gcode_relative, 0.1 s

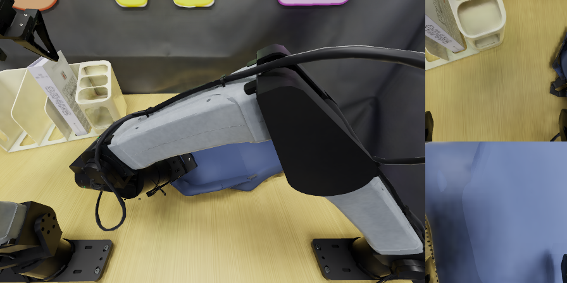R 203 99 53, 69 -19 -70, 26 -83 49, 98. L 272 362 318, 48 3 -87, 2 -100 -2, 98. Camera -84 2 422, 72 -1 -69, -1 -100 0

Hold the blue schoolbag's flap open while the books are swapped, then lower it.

T1 G91 G1 X-0.9 Y-1.3 Z6.8 A0.2 B0.0 C0.0 S98.2
